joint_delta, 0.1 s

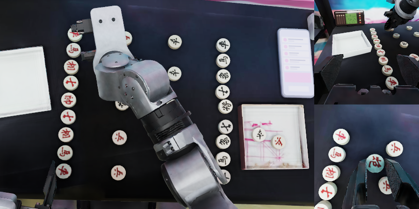R joints -63 6 17 41 49 56 -40, 377 33 30, 54 12 -83, 23 -97 1, 25. L joints 53 18 -9 -42 -7 -7 -1, 164 147 92, 95 -12 -29, -13 -99 -1, 82. Camera 142 9 701, 20 -10 -97, 4 -99 11

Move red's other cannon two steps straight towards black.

R547470454395538552427488
